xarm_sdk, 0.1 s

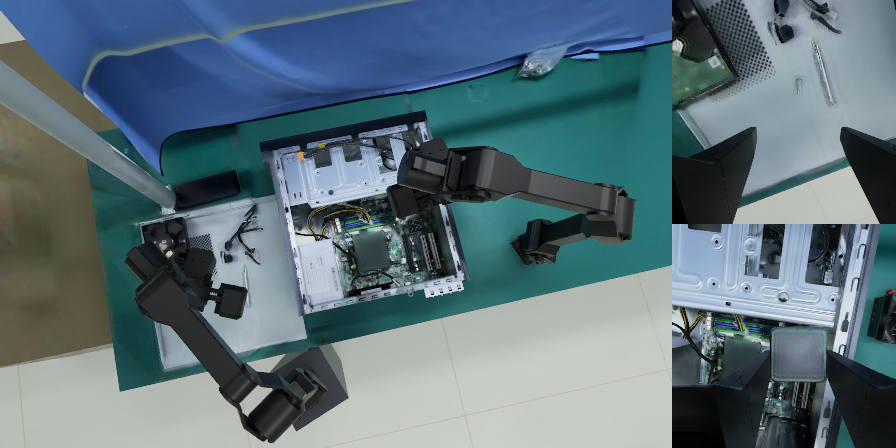R 228 -110 220, 24 3 -97, -19 -98 -8, 35. L 284 372 145, 1 -4 -100, -68 -73 2, 60. Camera 134 168 1140, 13 -10 -99, -52 -85 1
right.set_servo_cartesian([227.8, -109.9, 220.4, -175.2, -13.0, -12.0])
right.set_gripper_position(343)
left.set_servo_cartesian([283.5, 371.7, 145.4, 178.7, -2.1, -43.2])
left.set_gripper_position(592)

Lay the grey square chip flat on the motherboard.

right.set_servo_cartesian([206.4, -47.6, 218.2, -173.2, -13.0, -15.3])
right.set_gripper_position(0)
left.set_servo_cartesian([283.3, 371.6, 145.1, 178.6, -2.1, -43.2])
left.set_gripper_position(594)
